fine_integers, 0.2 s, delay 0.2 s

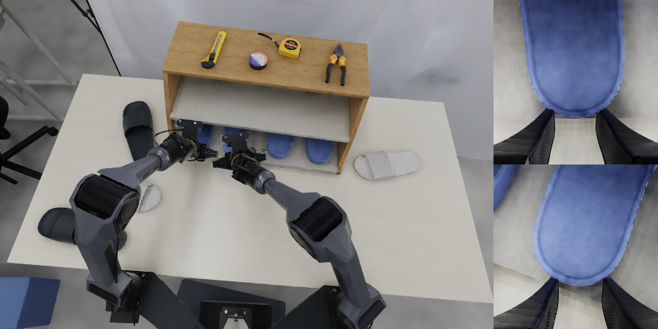R 422 40 34, 56 15 -82, 26 -97 -1, 33. L 427 176 37, 42 -2 -91, -6 -100 -1, 32. Camera 2 -4 893, 42 1 -91, 8 -100 3
42157,3952,3407,-28927,-3730,-9149,3302,42703,17603,3711,30610,-926,6744,3243

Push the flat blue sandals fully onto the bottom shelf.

42661,3491,3185,-29044,-3573,-9146,3247,43095,17861,3556,30604,-815,6840,3226
